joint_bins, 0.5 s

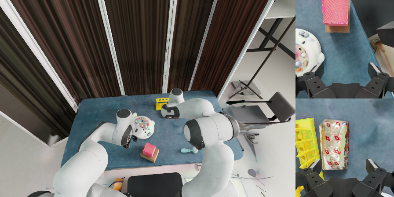R joints 1 21 5 -121 -7 151 61, 618 -195 113, 17 -2 -99, -98 10 -17, 85. L joints -20 -28 2 -158 1 130 52, 340 137 218, 0 0 -100, -90 45 0, 85. Camera -84 22 1152, 64 -1 -76, -6 -100 -3

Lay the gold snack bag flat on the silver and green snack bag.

133 144 127 147 127 126 134 255 130 127 131 129 130 126 131 255
